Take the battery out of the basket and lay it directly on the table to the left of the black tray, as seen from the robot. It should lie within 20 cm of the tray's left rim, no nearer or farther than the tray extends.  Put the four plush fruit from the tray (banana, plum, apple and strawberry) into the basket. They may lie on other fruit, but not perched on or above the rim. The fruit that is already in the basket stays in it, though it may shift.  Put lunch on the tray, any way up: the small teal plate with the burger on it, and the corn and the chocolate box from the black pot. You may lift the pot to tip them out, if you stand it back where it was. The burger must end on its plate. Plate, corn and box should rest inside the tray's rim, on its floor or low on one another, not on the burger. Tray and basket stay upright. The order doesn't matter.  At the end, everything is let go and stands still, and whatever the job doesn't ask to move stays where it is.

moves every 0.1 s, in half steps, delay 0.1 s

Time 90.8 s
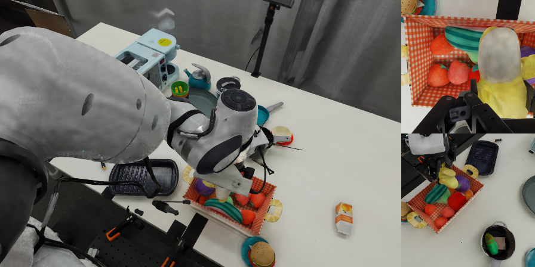C553 R517675335502600500408501540053e444539273

R589524491500506504490
R599532489500508504490
R580528495500504504490
R571550499501502503490
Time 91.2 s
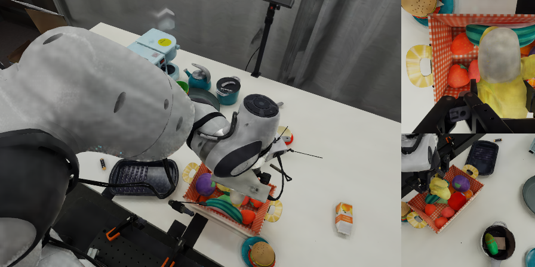C553 R529677331502600499410502544053e450541278

R559570504501502503490
R556582505
R551572507
R542570507
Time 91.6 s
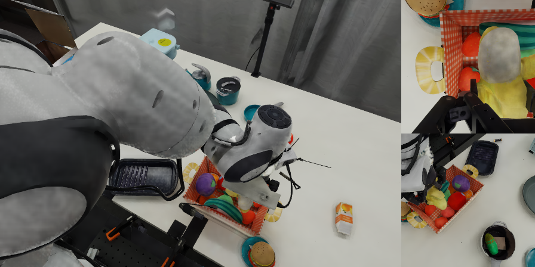C553 R533684330500600499411501546053e455543283

R533562511
R527556512
R524550515
R522544514
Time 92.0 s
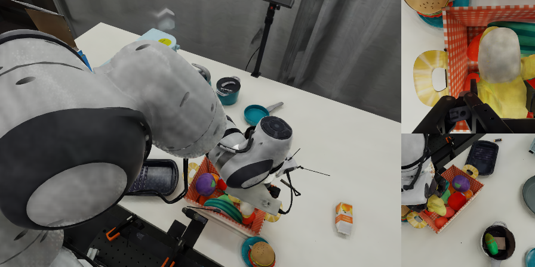C553 R535692329500600498411501546053e461547289

R522538514
R520532513
R520530513
R520526513
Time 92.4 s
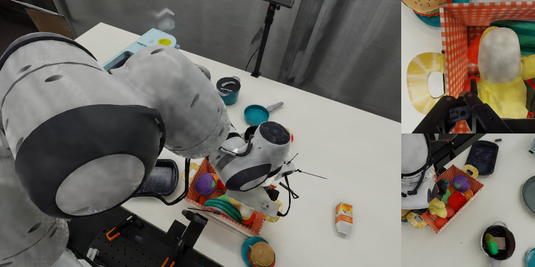C553 R536697329500600498411501546053e463549291

R520524513
R520524513
R518520512
R518518512
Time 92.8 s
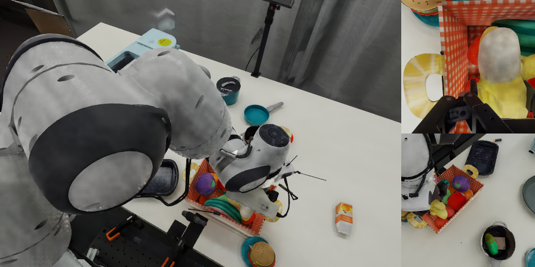C553 R536699329500600498411501546053e464550293

R518514514
R518512514
R518510514
R518510512
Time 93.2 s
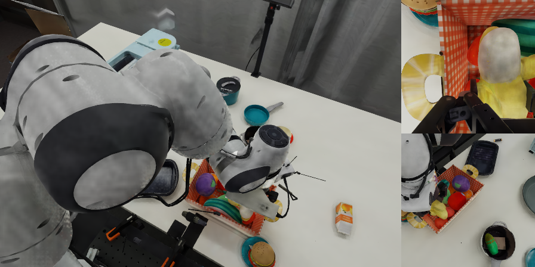C553 R536700330500600498411501546053e465551293

R516510508
R511508506
R505506503
hold
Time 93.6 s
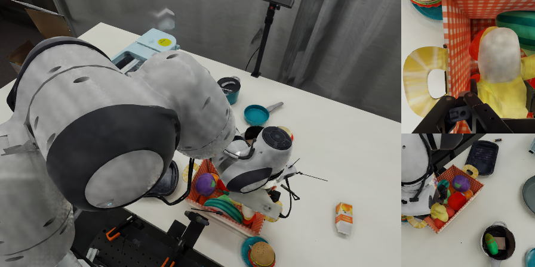C553 R538701331500600500411501545053e466552294

hold
hold
R498496499
R498496499
R498496499
R498496499
R498496499
R498496499
R498496499
R498496499
R498496499
R498496499
R498498499
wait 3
R496498498500502500514
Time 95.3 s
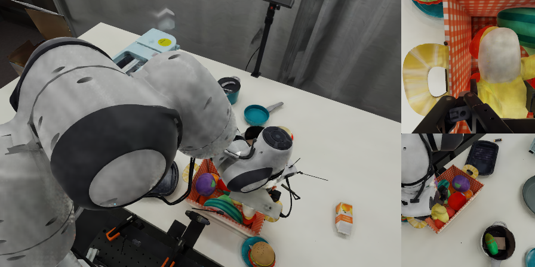C553 R539701331501600500411501545053e467552294

R496498498500502500512
R496500498500502500512
R496500498500502500506
R496500498
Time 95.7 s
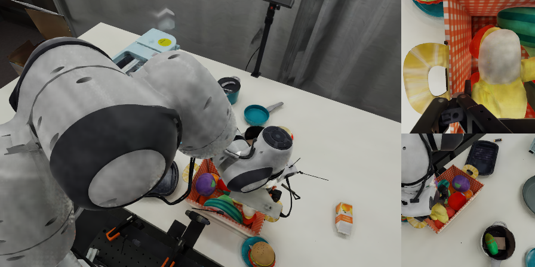C553 R539701331501600500411501545066e467552294

R496500498
hold
hold
hold
